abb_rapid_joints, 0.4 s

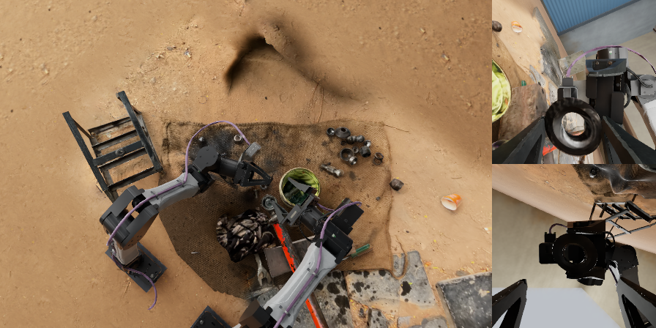R joints -2 126 121 -70 -71 83, 465 -58 306, 12 94 -32, -93 0 -37, 77. L joints -6 116 66 56 63 -75, 469 1 283, 35 -94 5, -35 -8 93, 49. Camera 301 -58 1100, 20 16 -97, 63 -77 0
T_ROB_R: MoveAbsJ [-1.9,126.4,121.3,-69.6,-71.0,83.5], vmax, fine, tool0;
T_ROB_R: g_MoveTo 76.7;
T_ROB_L: MoveAbsJ [-5.8,116.0,65.9,56.4,63.4,-75.0], vmax, fine, tool0;
T_ROB_L: g_MoveTo 48.7;

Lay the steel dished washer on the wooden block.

T_ROB_R: MoveAbsJ [0.0,124.5,116.1,-60.9,-70.2,89.0], vmax, fine, tool0;
T_ROB_R: g_MoveTo 77.3;
T_ROB_L: MoveAbsJ [-5.8,115.9,65.9,56.4,63.4,-74.9], vmax, fine, tool0;
T_ROB_L: g_MoveTo 43.9;
